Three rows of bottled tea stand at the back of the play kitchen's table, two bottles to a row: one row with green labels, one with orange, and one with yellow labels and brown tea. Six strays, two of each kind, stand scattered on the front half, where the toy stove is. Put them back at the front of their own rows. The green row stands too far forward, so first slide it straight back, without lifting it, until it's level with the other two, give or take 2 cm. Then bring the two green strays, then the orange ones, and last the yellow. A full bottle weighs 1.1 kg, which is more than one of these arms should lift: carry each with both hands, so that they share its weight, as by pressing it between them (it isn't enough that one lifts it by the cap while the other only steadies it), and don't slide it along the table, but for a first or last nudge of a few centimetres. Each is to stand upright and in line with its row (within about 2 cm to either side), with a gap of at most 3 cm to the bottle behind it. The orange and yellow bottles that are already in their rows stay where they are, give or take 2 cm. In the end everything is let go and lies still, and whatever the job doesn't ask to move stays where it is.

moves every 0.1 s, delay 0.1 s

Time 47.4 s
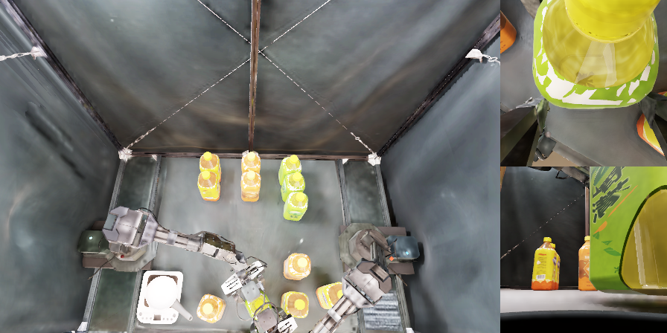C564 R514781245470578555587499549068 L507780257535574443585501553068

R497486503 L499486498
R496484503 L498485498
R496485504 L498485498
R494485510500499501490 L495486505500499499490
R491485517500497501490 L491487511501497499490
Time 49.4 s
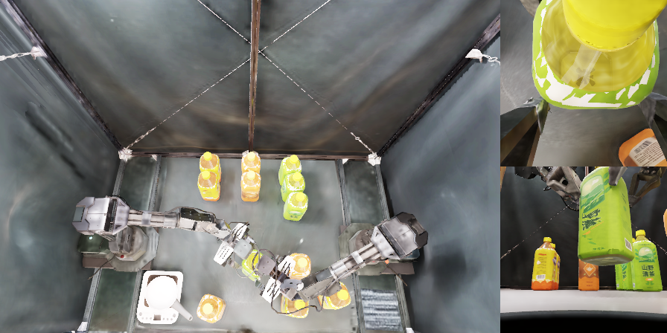C564 R514770283453581534558499582068 L502769291555574463555501584068

R502503537501488501490 L505504528501488500490
R500503531501491502490 L504504524501490499490
R502503532501491502490 L506504524501490499490
R504504534500488502490 L509504525501488500490
R503503529500491501490 L508504521501491500490
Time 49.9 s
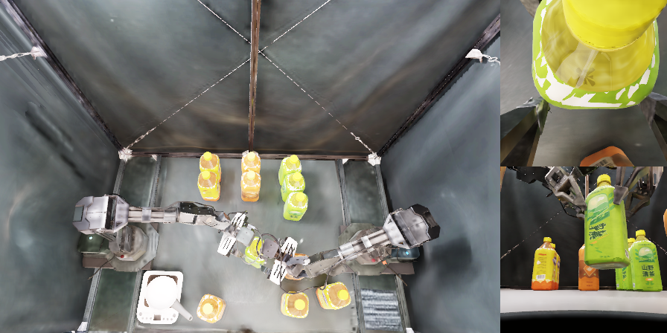C564 R517771295448581526544499590068 L504769301561574472540501592068

R507505530500491501490 L512506523501491500490
R511506530499489501490 L517507522501490500490
R508506526499492501490 L515506519501491500490
R512506524499492501490 L519506518501491500490
R517507523499490502490 L524508517500490501490
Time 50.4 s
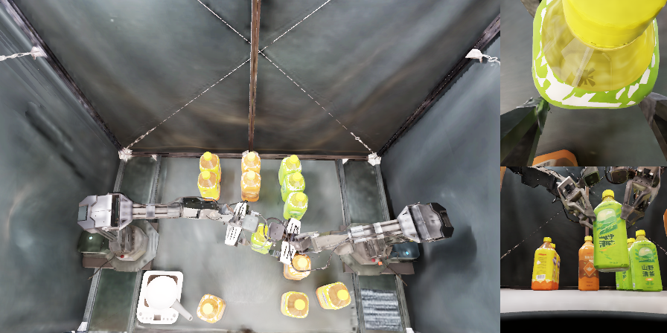C564 R523771307445581519530498595068 L510770311564574482526500596068

R512507518499493502490 L520507513500493500490
R516508515499493502490 L524509511501493500490
R523510512498492503490 L531509507500491500490
R516508508498494503490 L524508504500494500490
R518508503498495503490 L526509500500495500490
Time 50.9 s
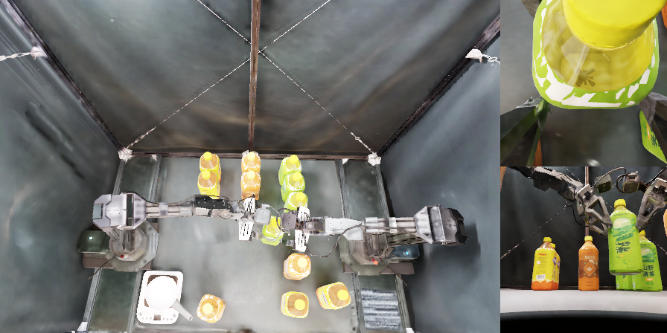C564 R534772316442580512518497598068 L520771318566574491514500599068

R523509501498495503490 L531508498500494500490
R520508500498495503490 L529508498501495500490
R517508500497497503490 L525507499501496500490
R514507499498497503490 L523506498500496500490
R513506499498497502490 L521505499501497500490
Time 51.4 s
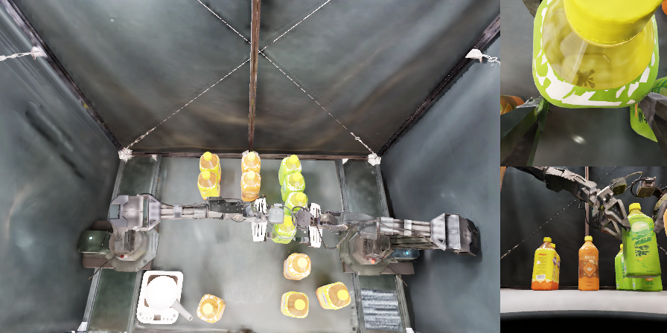C564 R546774317438578508510498599068 L531773318567574496506500600068

R505506499498499501490 L514505498
R503505498498499501490 L512504499501498500490
R502505498498499502490 L511505498
R503505498497499502490 L512505499
R502505499 L511504499501499499490
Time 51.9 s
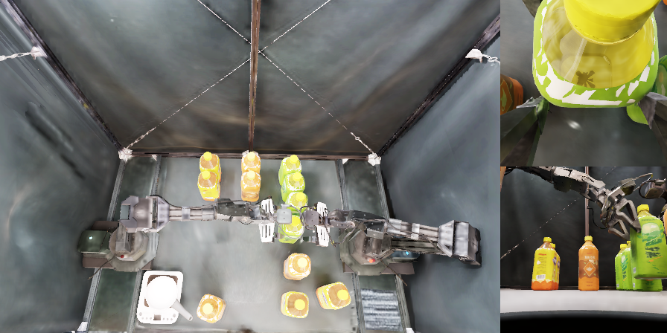C564 R551775318437578506507498600068 L536773318567575498503501600068

R501505499498499501490 L510504499
R501505499 L510504500501498499490
R501505499 L510504500
R498504498 L507502499
R495504498 L504503499
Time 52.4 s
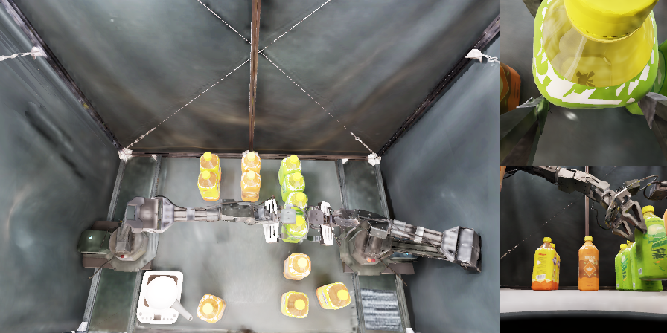C564 R554775318437578505505497600068 L540774319567574499502500600068

R493503498497500501490 L502502499
R493504498497500501490 L502502500
R493504498 L502502499
R493504498 L502503499
R493502498 L502502499
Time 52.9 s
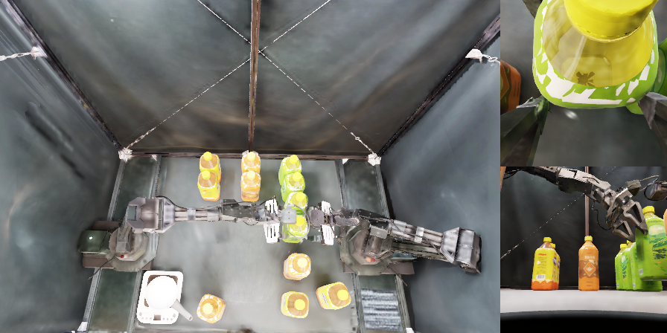C564 R554776318437577504504498600068 L540774319567574499501501600068

R493502498 L502501500
R493502498 L502501500
R493502498 L502501500
R493502498 L502501500
R493501498 L502501500
R493501498 L502500500
R493501498 L502500500
R493502498 L502501500
R493501498 L502500500
R495502500499500501490 L502501501500500500490
R496502502500500500490 L502504501
R496505503 L502507503
R494507503 L501509504
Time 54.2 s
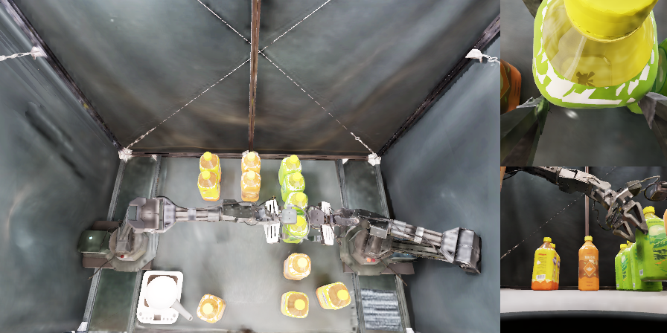C564 R554776319437578504504498600068 L540775319567575499501501600068

R494511503 L501513502
R494513502 L501515502
R494513501 L501516501
R494513500 L501515500
R493512500 L500515500
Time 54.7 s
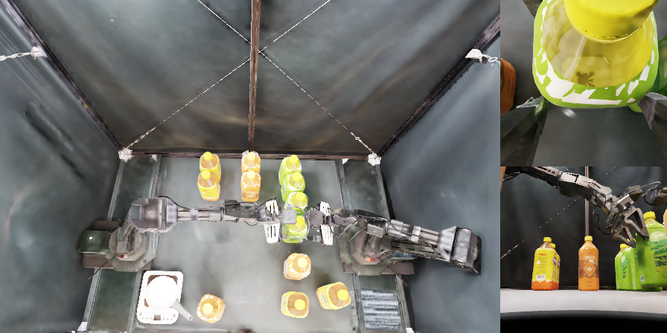C564 R555781319438578504504498600068 L540780319566575499501501600068

R493511500 L500514500
R493507501 L500511500
R493505501 L500509500
R493503500 L500506499
R493501500 L500505499
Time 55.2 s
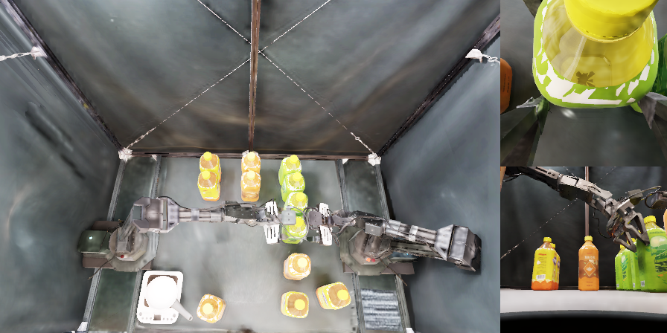C564 R555783319437578504504498600068 L540782319566575499501501600068

R494500500500501501514 L499503500500500499514
R496500500 L498502500
R496500500 L497501500
R496499500 L497501500
R496500499 L496501500
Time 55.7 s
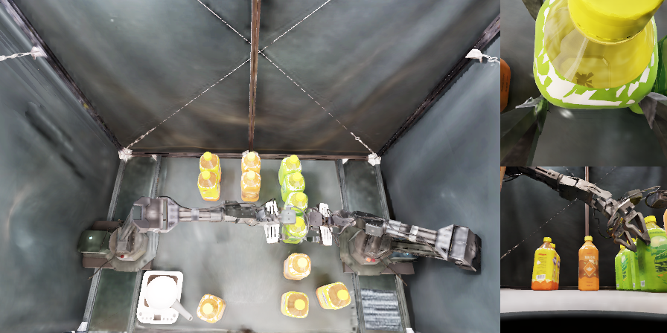C564 R555783319437578505503496600069 L541782319567574498500503600069

R497500499 L495501500
R500500499497501501500 L491501500
R503500499497502501500 L488500500
R505499498497502500500 L487497501
R507499497497502498500 L486493501502502501500
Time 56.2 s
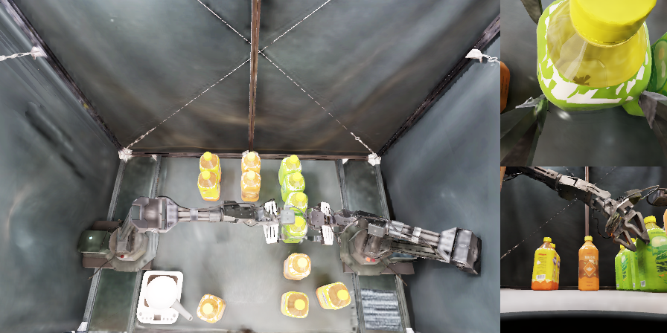C564 R555780320434575506503494600069 L540781319568573498499503600069

R507494496496501497500 L488486502502501501500
R505489495496500497500 L488482504502501502500
R511489489493502494500 L483484499499497504500
R519493482490504490500 L478487496495493506500
R519493471490503487500 L479487489495494505500
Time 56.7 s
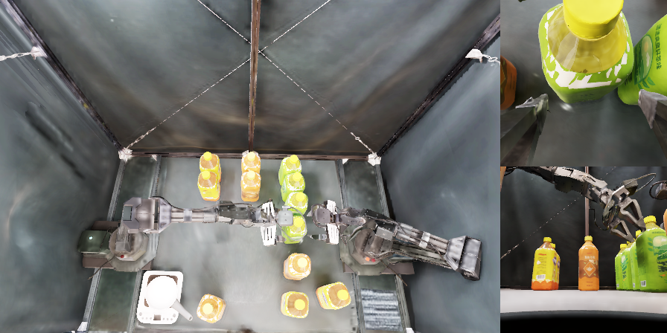C564 R561773319438578506509499600069 L536773314567574496498507600069

R515491463490501485500 L480489485497496505500
R508495470493498488500 L485495491500498504500
R502494470496496489500 L490496489503500503500
R499490467497496489500 L493493487504501501500
R497492466498494491500 L496491489505501500500
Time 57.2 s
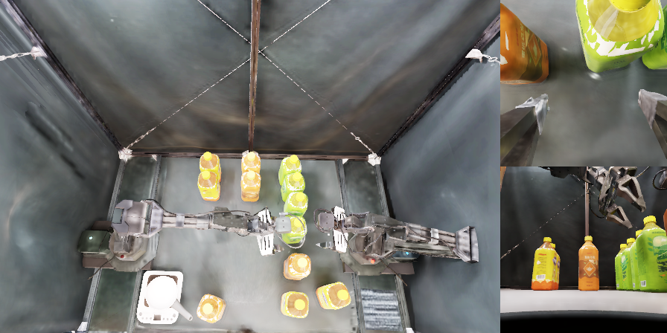C564 R564766307449586501513506599069 L532767303565576494496511599069

R496492466499494491500 L499487487505502498500
R494490465500496492500 L501486486506502497500
R495494468501496493500 L501488491505502497500
R496495470502497494500 L501489492505502497500
R496496473502499495500 L501489495505501497500
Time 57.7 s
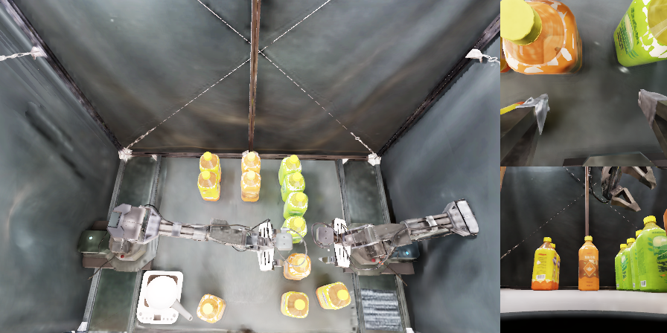C564 R563760296453588500510505599069 L533761292568573493502507600069

R496497473503498496500 L501490497505500497500
R496499476503497496500 L501491498505500497500
R497501482502497496500 L501494504504500498500
R498503485502499496500 L501495506504500499500
R499504485502499497500 L501495508503499499500
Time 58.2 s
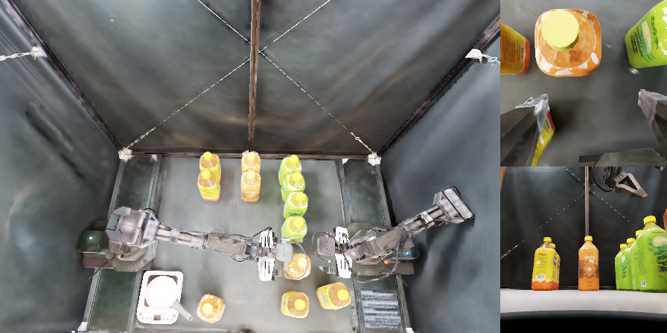C564 R562755289453588503511503599069 L535757285571570493505504600069

R499504485502498497500 L500497507503499499500
R499505485502498497500 L500500507503499499500
R498505486502499497500 L500499507503499499500
R499505486502499497500 L500499508504499499500
R499506487502499497500 L500499509503499499500
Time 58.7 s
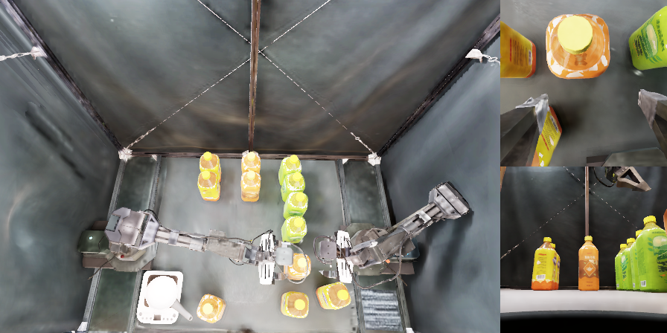C564 R561753285451587504512502599069 L535755282572569493507502600069

R499507489502498496500 L500499512503499500500
R500509492502498496500 L500501514503498500500
R500509493502498496500 L500501515502498500500
R500509493502498496500 L499503515503498501500
R500510493501498496500 L499502515503498501500
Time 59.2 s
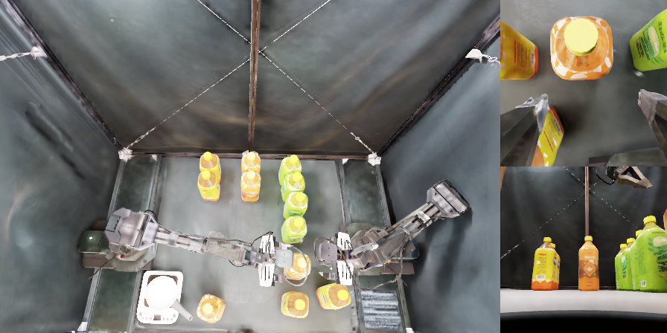C564 R561753284452587505511501599069 L535755282573568493507502600069

R500507494501499497500 L499502512
R500504496 L500502511
R501502497 L500502509
L499502505
L499501501
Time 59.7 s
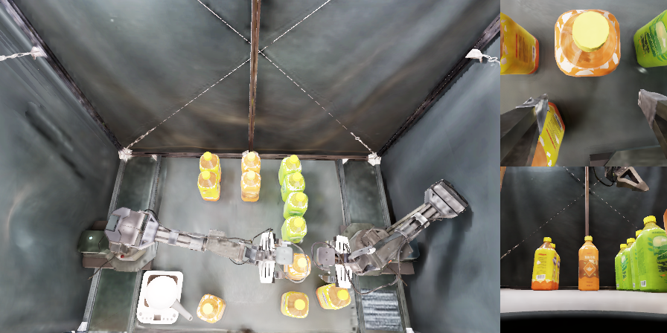C564 R561755282454589505510500599069 L535754285573569496506500600069

L499502500
L499503500
L499503499
L499503499
hold
hold
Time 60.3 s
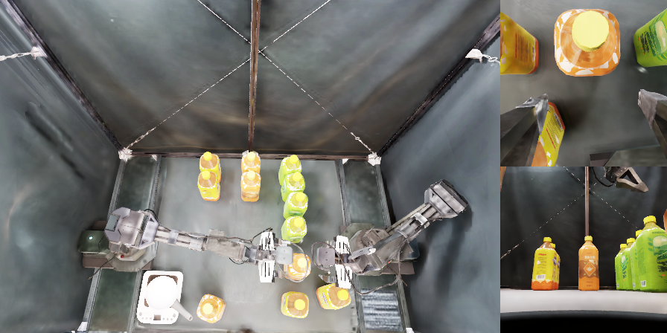C564 R561755283454589505511500599069 L535755285572569496506500600069

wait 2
R498515500 L502515499
R496530501 L503530501
R498529502 L503528501
R497532504 L505536500
R496539504 L507542501
R497534504 L506539501
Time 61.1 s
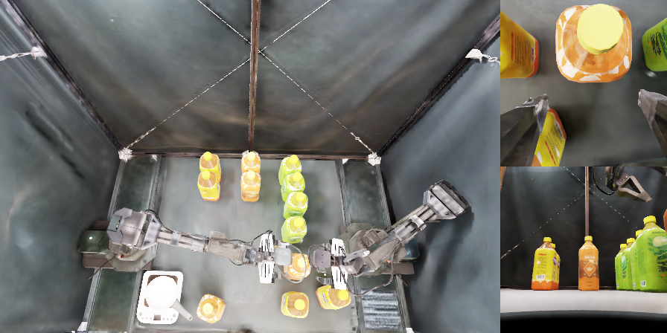C564 R559764282453588504510501600069 L536763285573568496506500600069

R498535505 L506539502
R497539505 L506543501
R498531505 L504536502
R500527505 L503530502
R501526505 L503530502
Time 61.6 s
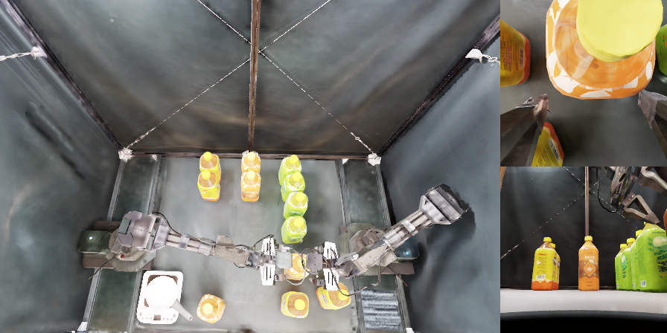C564 R557777282453588504510500600069 L538776284573568496506500600069

R501522505 L503526502
R502516505 L502521502
R502510505 L501515503
R502507505 L501512503
R502505504 L501509503
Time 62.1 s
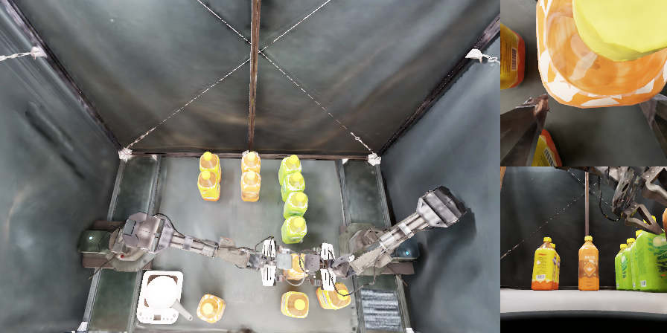C564 R556783282453588504510500600069 L539782284573568496506500600069

R502504504 L501509503
R501503505 L502507503
R500502504 L503504503
R498499504 L505501503
R497496503 L507498502
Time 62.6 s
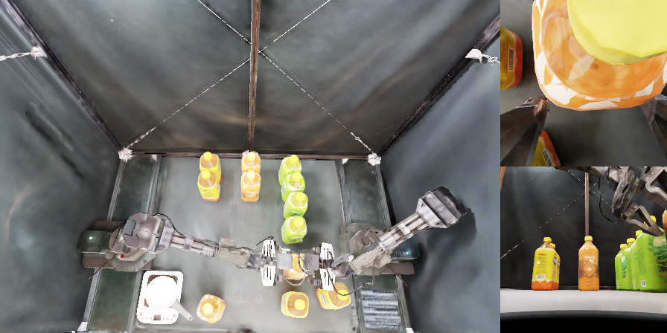C564 R556783282454589505510500599069 L539782284572569496505500600069

R496493503 L508496503
R495492503 L509495503
R495490502 L509493502
R495490503 L508493502
R495490502 L508495501
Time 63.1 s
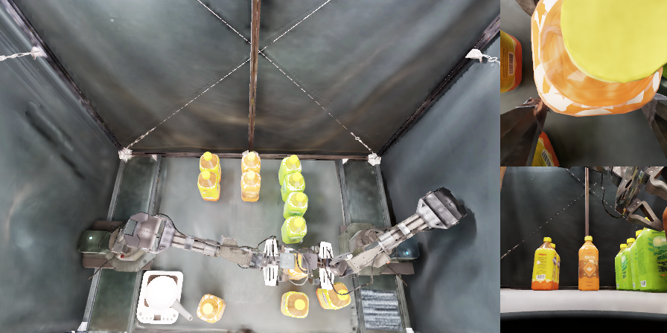C564 R555781283455589506510499599069 L541779284572569496505500600069

R494490501 L508495502
R495491501 L507497502
R495492500 L507496501
R495493500 L507496501
R494493501 L507496501
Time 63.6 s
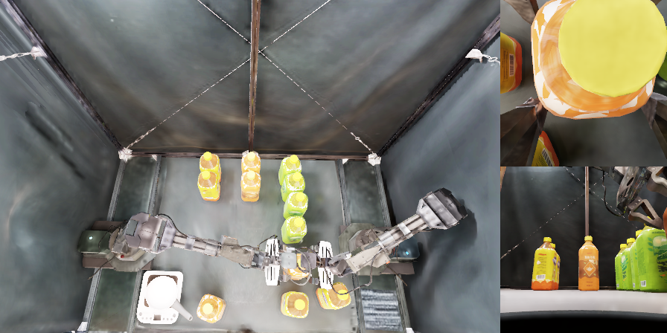C564 R554780283456590506511499599069 L541778284571570496505500600069

R495493501499500503483 L507497501500501498483
R495493500499500503483 L507497501500501498483
R495494500499500503484 L506497501500501498484
R496494500 L506497501
R496494500 L506496501
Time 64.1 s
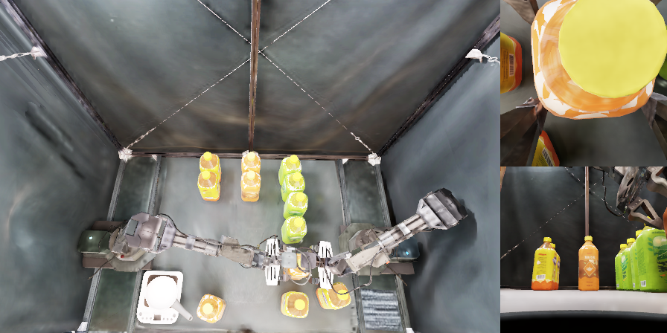C564 R554780283456590506511499599069 L541778284571570496505500600069

R496494500 L506497501
R496494500 L506497501
R496494500 L506496501
R496494501 L506496501
R496494500 L506497501
R496494501 L506497501
R496494501 L506496501
R496495500 L506497501
R496495501 L506496501
R496494500 L506497500
R496495500 L506496501
R496495501 L506496501
R496495501 L506497501
R497495500 L504496500
R497495500 L502494497
R497492500 L502490498
R497489500 L503485499
R497485500 L502482498
R497484500 L502480498
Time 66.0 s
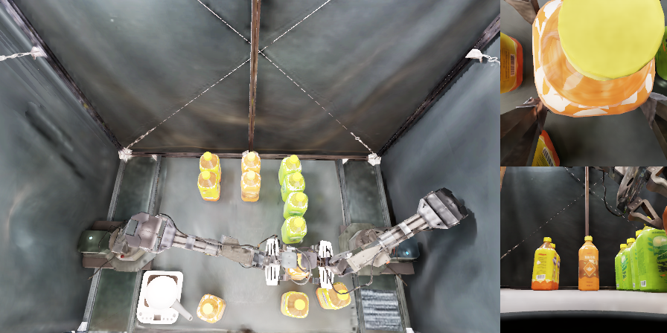C564 R554778284456589505511499599069 L541778284570571496505500600069

R497483499 L503477497500501497490
R497484500 L503476497500501497490
R492485502500501501490 L497477500500502497490
R486486504 L492478504500502497490
R475485510500502502490 L481478509500503497490
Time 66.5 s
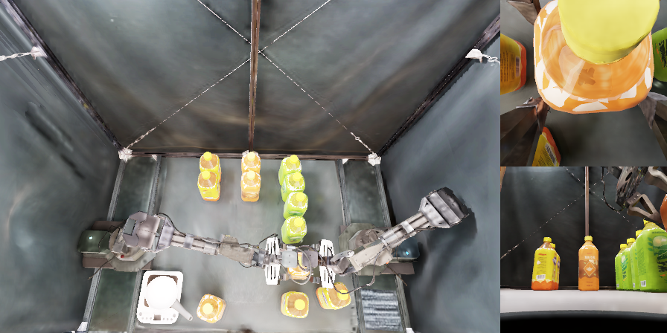C564 R553773284456589505511500599068 L540774285570571495506500600069

R467485515500503502490 L473479513500503497490
R462487519500503502490 L468482518500503497490
R460490519 L466486517500503497490
R466493516 L472489514500502497490
R467495517 L473491515500502497490
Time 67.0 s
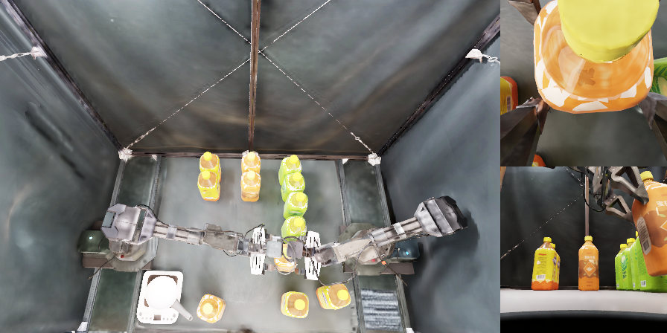C564 R541770291456589508514499599068 L527771292570571494509500600069

R466496519 L472493517499502497490
R468497520 L474493518499501497490
R471498523 L476494520
R471498526 L477495523
R474498525 L480495523500499498490
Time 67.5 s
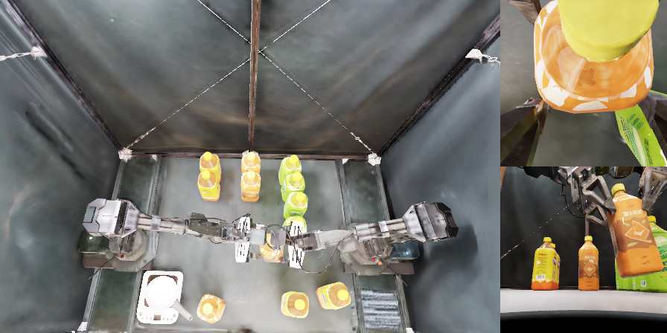C564 R527770302456589507515499599068 L514771303571571493510500599069

R477499528500498502490 L483495525
R478500530499498502490 L484496527499498497490
R481500530499498502490 L487497525499498497490
R482500530499497502490 L488497526499497497490
R482502531499497502490 L488498528499497498490
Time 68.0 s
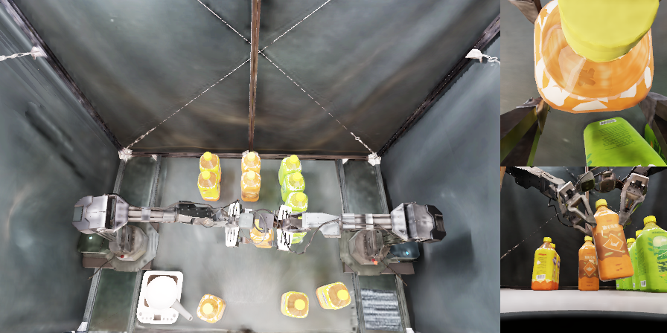C564 R520772315456589506511499599068 L506772316571570495507500600068

R484501528499498502490 L491498524500498498490
R485501529499498502490 L492499525500498498490
R485501527499498502490 L492497523499498498490
R487499522499498502490 L495496517499498498490
R489499517498498502490 L496496514
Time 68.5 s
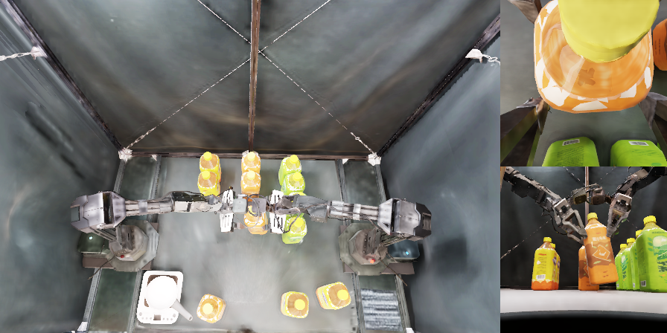C564 R515774330456589505507498600068 L501775330571571498503499600068

R490498514498499502490 L497496511
R491498513 L498495509499499498490
R493497507 L500495503
R494497504498499502490 L501495501
R494497504 L501494501
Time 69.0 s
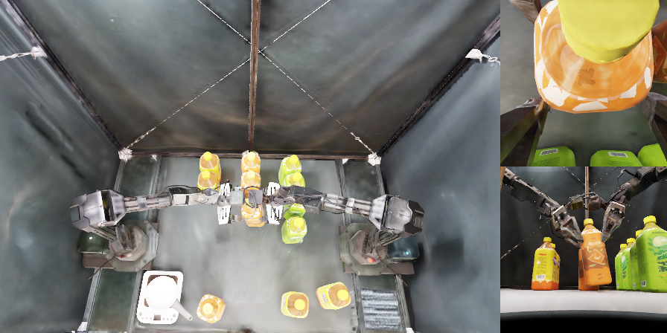C564 R512775336455589504506498600068 L499775336571571500501499600068

R494497505 L501494502
R494497504 L501495501
R495498504 L501495500
R495497504 L502494500499500498490
R495497503 L503494500
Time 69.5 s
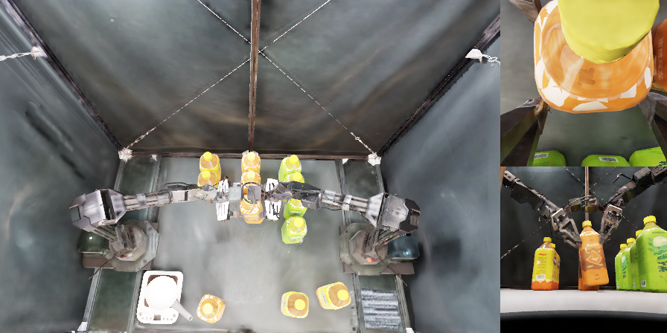C564 R511775339455589504505498600068 L497775339571570500501499600068

R496498501 L503495497
R497497499 L504495495
R497498496 L504495493
R497498496 L505494493
R497497496 L505494493
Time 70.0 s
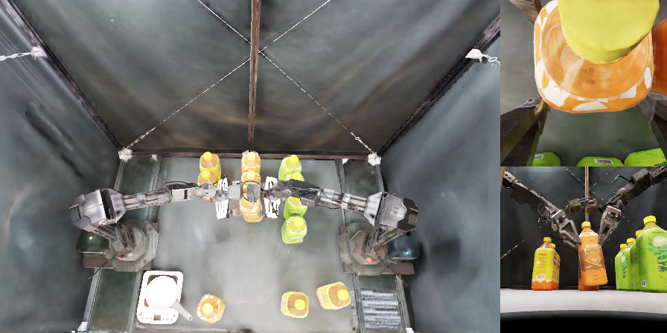C564 R511775341455589504504498600068 L497776341571570500500499600068

R498498496 L505494493
R498497497 L505494493
R497497497 L504495495
R498498497 L505494494
R498497498 L505494494
R498498497 L504494495
R498497498 L505494494
R497497498 L504495495
R497497498 L504494495
R498498498 L504494495
R498498498 L504494495
R498497498 L504495495
R498497498 L505495495
R497497498 L504495495
R498498498 L505495495
R497497498 L504494495
R498498498 L505494495
R498498498 L504495495
R498497498 L505495495
R498498498 L505494495
R498498498 L504494495
R497497498 L505495495
R497498497 L505495495
R498498498 L504494495
R498498498 L504495494
R497498497 L505495495
R498498498 L505495495
R498498498 L505494495
R495500499500500501490 L502493497
R493502500 L499492501500500500490
R491504500 L498493500
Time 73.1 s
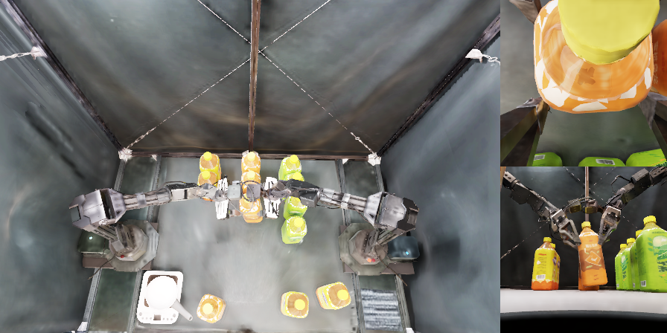C564 R510775341455589503504499600068 L496776340571571500500500600068

R492505500 L498492500
R494506499 L500495499
R495507498 L501499498
R496507498 L503502498
R497508497 L504503497
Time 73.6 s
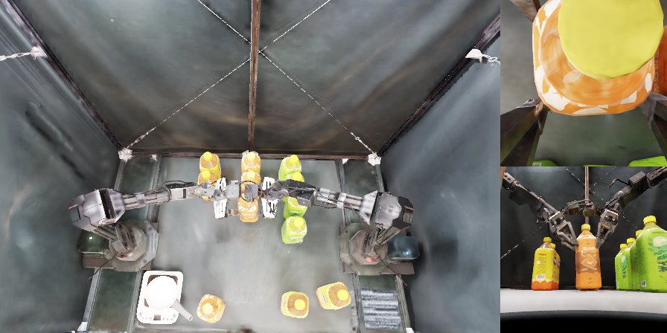C564 R509778342455589503504499600068 L495777341570572500500500600068

R498509496 L505504496
R499508496 L505505495
R499506495 L506502495
R499503495 L506500495
R500501495499500500514 L505500495499501499514
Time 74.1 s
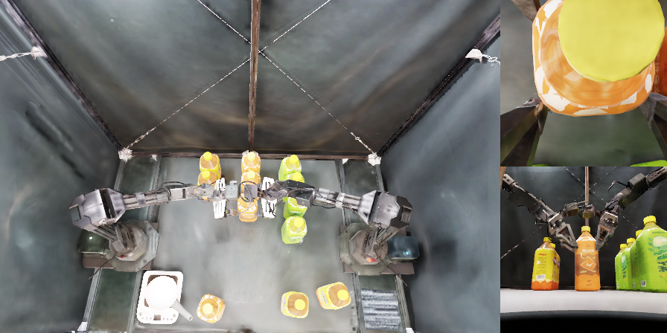C564 R508779342455589503504498600068 L494778342571571500500500600068

R501500495 L503500495
R502500494 L503500495
R501498495 L502500495
R502498495 L501500495
R503498494 L500500495
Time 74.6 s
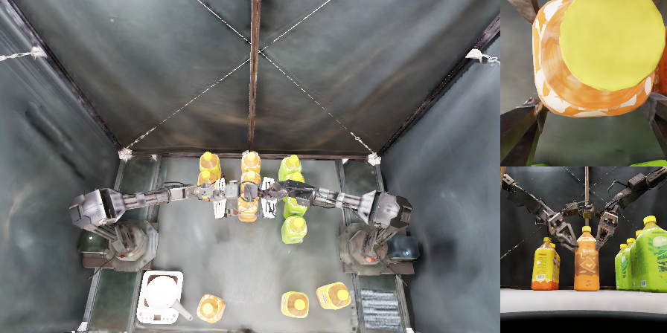C564 R508779342455589503504498600069 L495778342572570500499501600069

R506498494 L497500495
R509497494 L494501495
R511494494 L492498495
R513492494 L490499496
R513488494 L490494497500501503500
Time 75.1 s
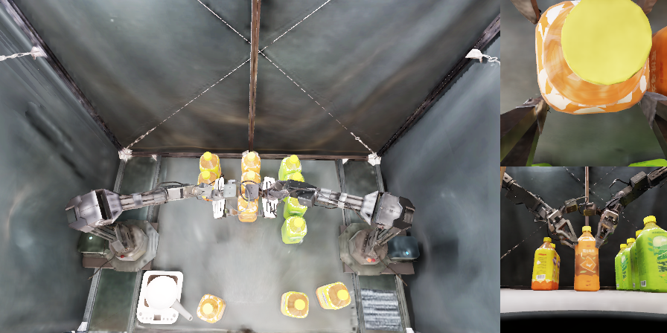C564 R509776342453588504504498600069 L494774341574568500500499600069

R513485494498500497500 L491490497499501504500
R512485489496503497500 L491493494500502504500
R511486486495506497500 L491498490501503504500
R512487478493510495500 L490501483502505505500
R511486471492511494500 L487503477502506506500
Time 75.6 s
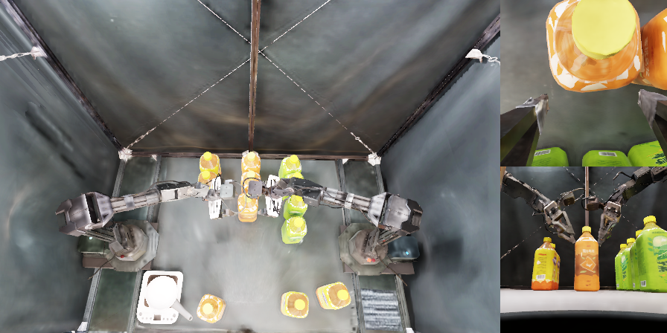C564 R512770340456590503513503599069 L491768337572569499502499600069

R508486462492510493500 L483505470503507508500
R505486458493509492500 L480506464503509509500
R504488459494508493500 L481507467503509509500
R500490459496505494500 L481508468504508509500
R497492459497504494500 L481509467505508508500
